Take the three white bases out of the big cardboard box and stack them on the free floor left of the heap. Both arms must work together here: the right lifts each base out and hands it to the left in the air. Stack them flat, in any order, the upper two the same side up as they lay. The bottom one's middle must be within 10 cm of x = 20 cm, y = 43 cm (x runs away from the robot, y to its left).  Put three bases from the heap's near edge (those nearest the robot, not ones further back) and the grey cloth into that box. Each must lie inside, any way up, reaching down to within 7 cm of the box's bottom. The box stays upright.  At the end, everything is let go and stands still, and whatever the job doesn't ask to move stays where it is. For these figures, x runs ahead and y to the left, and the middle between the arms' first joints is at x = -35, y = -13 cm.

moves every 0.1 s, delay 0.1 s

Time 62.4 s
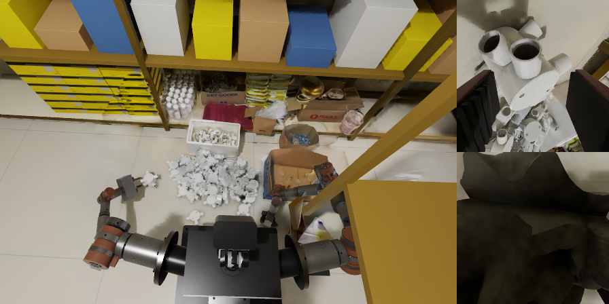C562 R577890331499599484540515590062e636767346 L365873389538568563474443578042e365803273

R500494500 L500494495
L500499498
hold
hold
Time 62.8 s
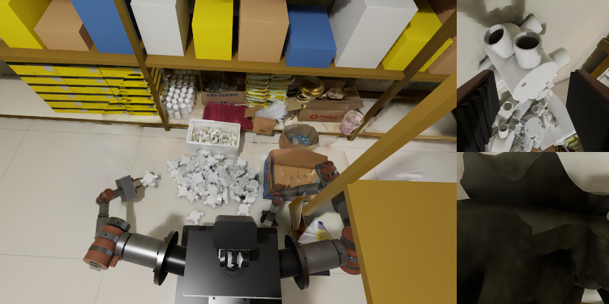C562 R577888331499599484540515590062e637764347 L365872388538568562474443578042e365803271

R480481515500507505490e505491504
R437432549500523518490e516470512
R409387576500533529490e525453515
R447424552501519518490e516470509
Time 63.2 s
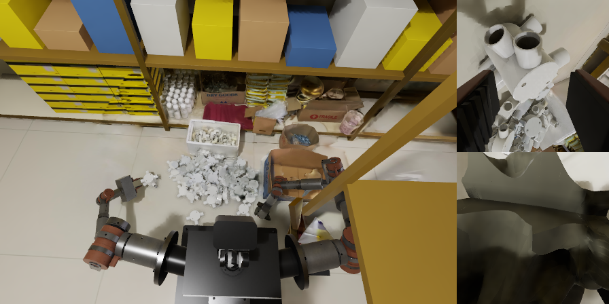C562 R555863348472595488560527576062e641757349 L365872388538568562474443578042e365803271

R472450532501510510490e510482504
R484472515500506506490e505491502
R493488507501502503490
hold
